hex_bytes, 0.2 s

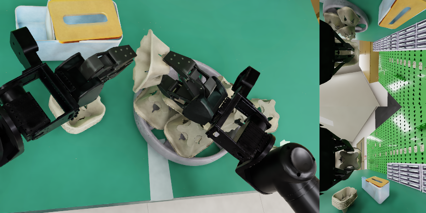R 227 625 403, -82 -1 57, -1 100 0, 58. L 152 625 410, 76 0 65, 1 -100 0, 15. Camera 887, 30 85 43, 94 -33 0

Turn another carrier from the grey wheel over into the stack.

8008008008008008008D670D8088FE82E7FA816DC7
